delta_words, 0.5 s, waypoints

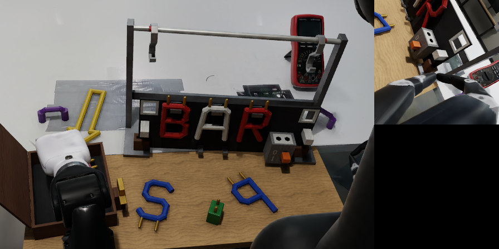R 366 602 567, -65 35 67, 31 -68 66, 0, tips -6 97 165, -5 127 173, -16 96 119, -34 97 119, -51 98 109. L -133 673 564, 1 92 38, -44 -34 83, 40, tips -14 89 171, -15 152 177, 1 103 122, 22 107 121, 38 110 118. Camera 719, 7 70 71, 99 -10 0

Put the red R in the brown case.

R right 0 tipnear 1i500500500 L right 86 up 63 near 1 tipaway 10 cw 19 tipleft 23 open 7t500501500i500499500
